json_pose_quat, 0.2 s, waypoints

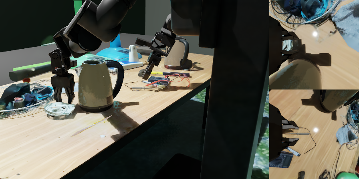R 235 -78 74, 36 24 -90, 56 -83 0, 34. L 386 322 27, 1 0 -100, -87 -49 -1, 39. Camera -443 951 436, 55 -76 -33, -81 -59 0
{"right": {"position": [0.235, -0.078, 0.074], "rotation": [0.064, -0.933, -0.283, -0.212], "gripper": 0.034}, "left": {"position": [0.386, 0.322, 0.027], "rotation": [0.002, -0.862, 0.506, -0.004], "gripper": 0.039}}

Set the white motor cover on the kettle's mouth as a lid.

{"right": {"rotation": [0.064, -0.933, -0.284, -0.212]}, "left": {"position": [0.363, 0.363, 0.027], "rotation": [0.002, -0.868, 0.496, -0.002], "gripper": 0.040}}
